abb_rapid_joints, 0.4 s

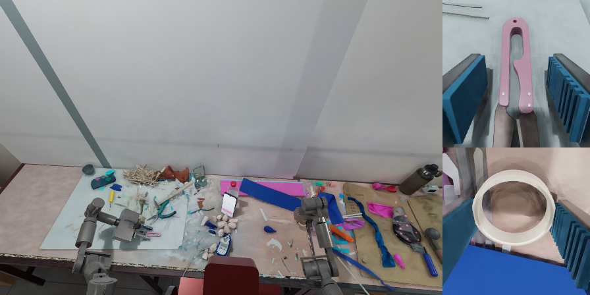R joints 147 -89 77 52 10 -98 10, 508 -400 23, 17 -1 -98, 0 100 -1, 49. L joints -115 -53 98 -54 -85 96 106, 382 428 28, -1 -76 -65, -100 1 0, 41. Camera -57 12 1205, 67 5 -74, 7 -100 0
T_ROB_R: MoveAbsJ [147.3,-89.1,76.7,52.0,10.2,-98.3,9.8], vmax, fine, tool0;
T_ROB_R: g_MoveTo 49.2;
T_ROB_L: MoveAbsJ [-115.3,-53.0,98.0,-54.1,-84.7,96.5,106.3], vmax, fine, tool0;
T_ROB_L: g_MoveTo 40.6;

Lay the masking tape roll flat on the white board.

T_ROB_R: MoveAbsJ [152.3,-89.3,80.8,60.5,14.5,-110.9,11.3], vmax, fine, tool0;
T_ROB_R: g_MoveTo 42.9;
T_ROB_L: MoveAbsJ [-112.6,-51.6,93.7,-68.8,-91.6,100.3,93.2], vmax, fine, tool0;
T_ROB_L: g_MoveTo 73.4;
